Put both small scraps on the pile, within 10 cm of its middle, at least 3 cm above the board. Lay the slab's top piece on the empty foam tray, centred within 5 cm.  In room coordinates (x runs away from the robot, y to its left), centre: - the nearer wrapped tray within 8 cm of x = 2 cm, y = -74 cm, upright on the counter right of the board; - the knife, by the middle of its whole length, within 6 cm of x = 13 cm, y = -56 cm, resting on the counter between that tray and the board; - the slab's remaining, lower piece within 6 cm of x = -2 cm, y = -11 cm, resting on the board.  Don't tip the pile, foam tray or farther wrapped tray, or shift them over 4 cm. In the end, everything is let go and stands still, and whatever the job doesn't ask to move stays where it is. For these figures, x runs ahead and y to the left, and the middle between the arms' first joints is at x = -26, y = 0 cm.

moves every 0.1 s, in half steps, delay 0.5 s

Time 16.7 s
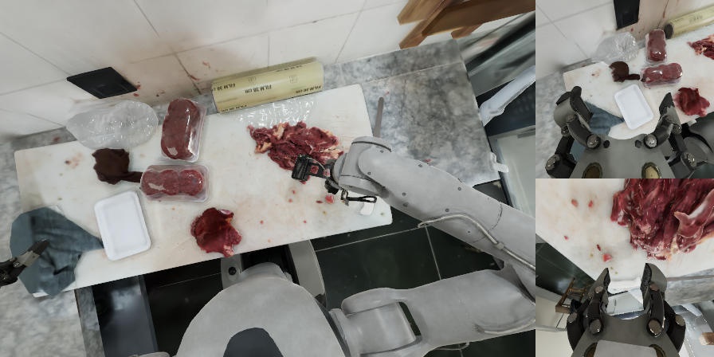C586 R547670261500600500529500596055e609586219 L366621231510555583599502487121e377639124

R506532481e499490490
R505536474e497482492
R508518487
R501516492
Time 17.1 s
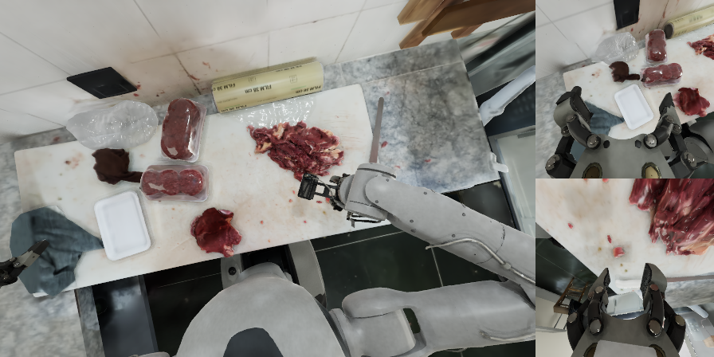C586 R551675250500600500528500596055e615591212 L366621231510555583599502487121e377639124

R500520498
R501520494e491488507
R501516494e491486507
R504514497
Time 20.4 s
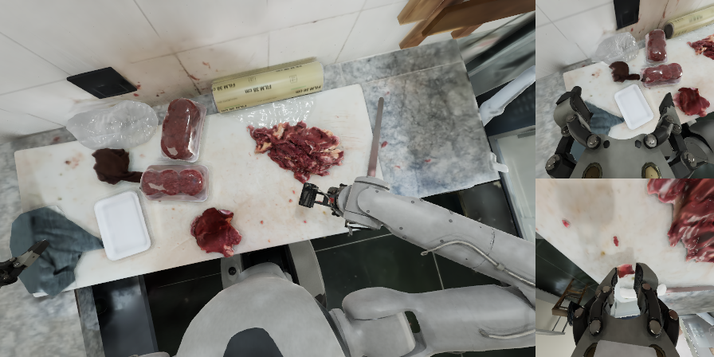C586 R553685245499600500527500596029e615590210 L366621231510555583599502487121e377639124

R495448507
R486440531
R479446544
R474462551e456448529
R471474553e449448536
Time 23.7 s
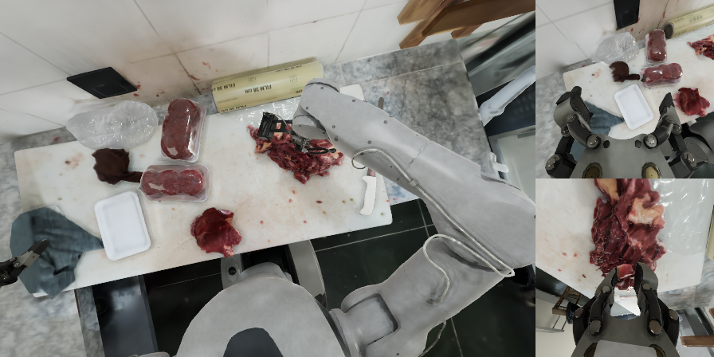C586 R524672292500600500527500596029e575579241 L366621231510555583599502487121e377639124

hold
hold
hold
hold
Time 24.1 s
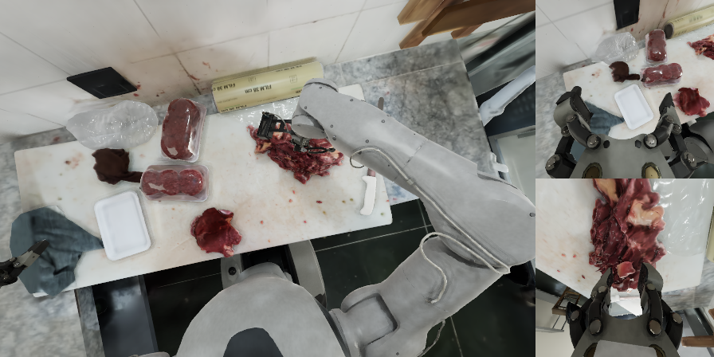C586 R524673292500600500527500596045e575579241 L366621231510555583599502487121e377639124

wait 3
R479484493
R459468487
R441472485502496502540
R433484484503492504540
R430496479502492504540
R430502477502492504526
R432504480502492504514e470512512
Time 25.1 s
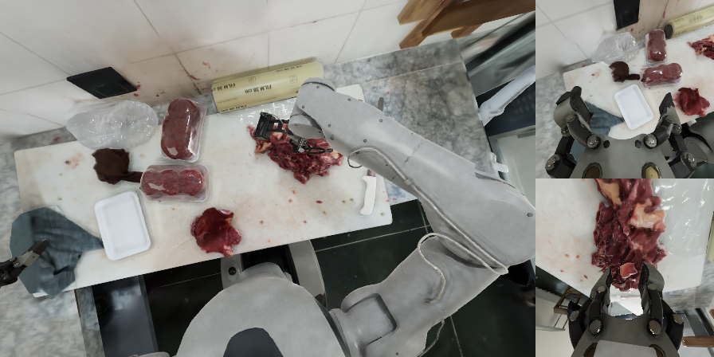C586 R521671291500600499527501596047e573579242 L366621231510555583599502487121e377639124

R432502478500492504505e470514514
R430504477500494504500
R430502479502494502500
R430502479502494502500
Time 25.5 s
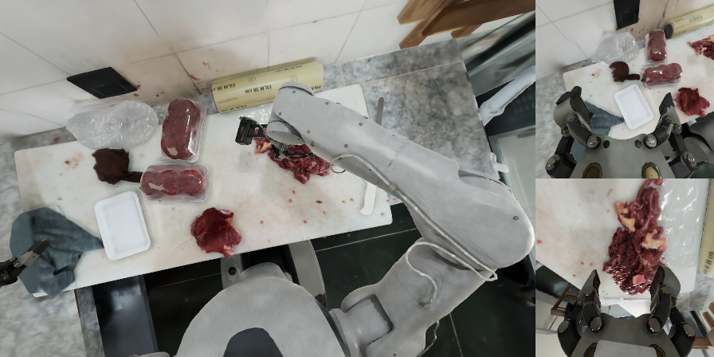C586 R508668287497600500523500597095e567577242 L366621231510555583599502487121e377639124

R430504477500494504500
R430504477500494504500e461518509
R430504479502494502500
R430504477502494504500
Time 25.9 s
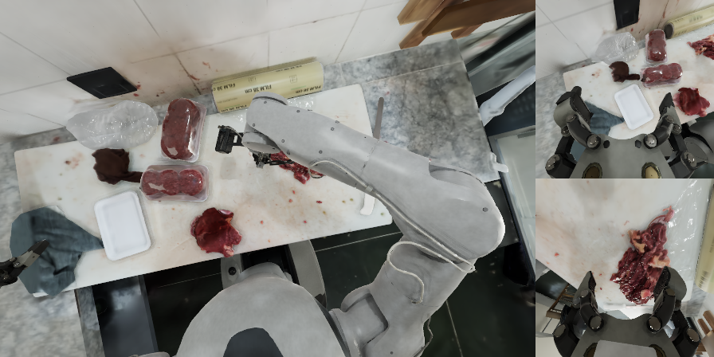C586 R494668283494600500518501598104e560579244 L366621231510555583599502487121e377639124

R430502477500494504500
R430502477500494502500
R430504477502494502500
R430504477502494504500e454524500
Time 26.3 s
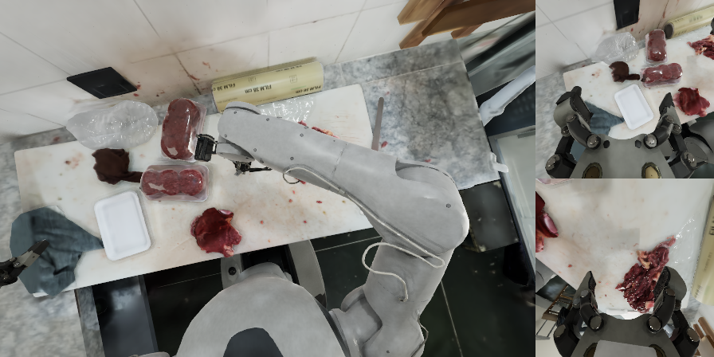C586 R480669279492600500514501599104e551580245 L366621231510555583599502487121e377639124

R430504479502494504500e454526500
R430504477500494504500
R430504475500494502500
R428504477500494502500
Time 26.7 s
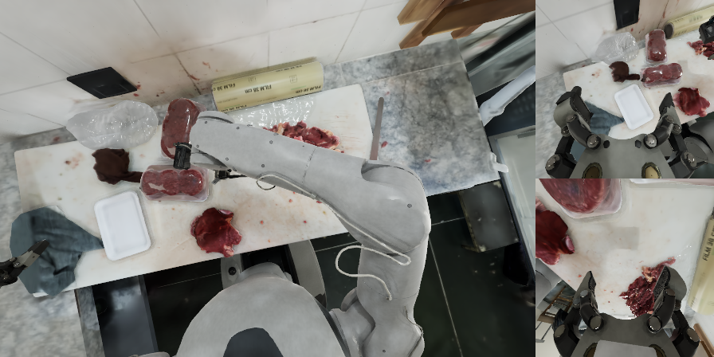C586 R466669274490599500509501600104e541583246 L366621231510555583599502487121e377639124

R428504477502494504500
R428504475502494504500
R430502475500492504500
R458502485e469526492
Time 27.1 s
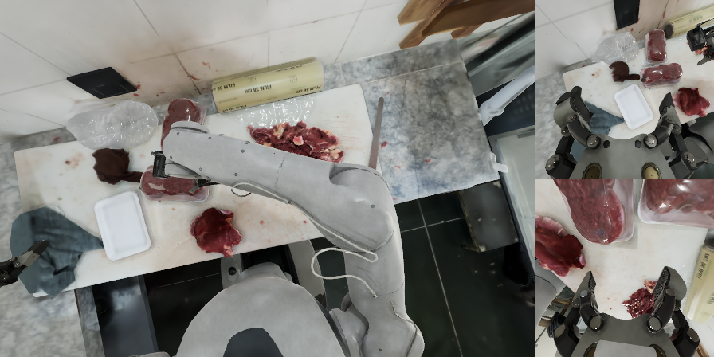C586 R452669270487599500505500600104e531587245 L366621231510555583599502487121e377639124

R463504487502496502500e475526493
R459506487500496504500
R458506483500494504500
R475504491
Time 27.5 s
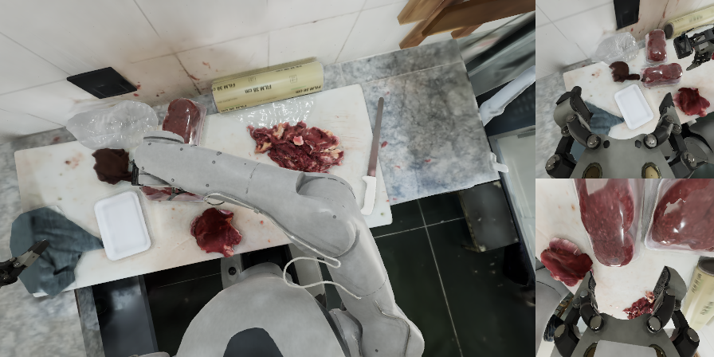C586 R438670266484599500501500600104e520592242 L366621231510555583599502487121e377639124

R481508494
R482510496
R483512494
R488510499
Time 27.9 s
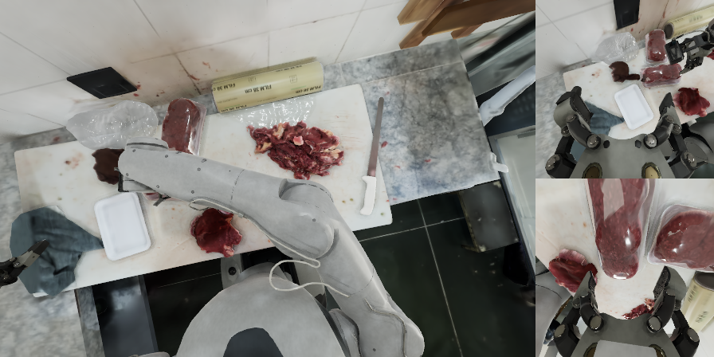C586 R429670263482598499497500600104e514597239 L366621231510555583599502487121e377639124

R490510499
R492508499
R492508499
R492508499
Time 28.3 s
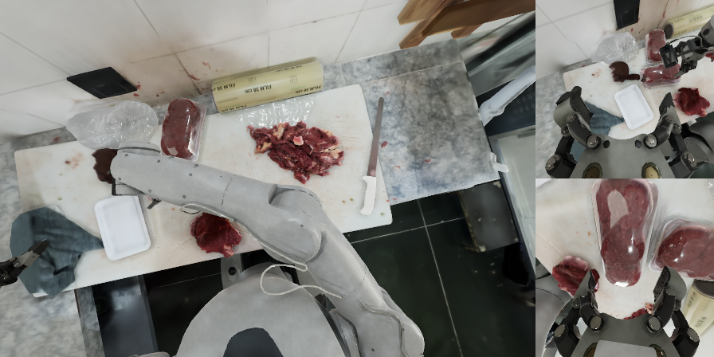C586 R425672261481598499496500600104e510599237 L366621231510555583599502487121e377639124

R494506499
R498504500
hold
R502502504
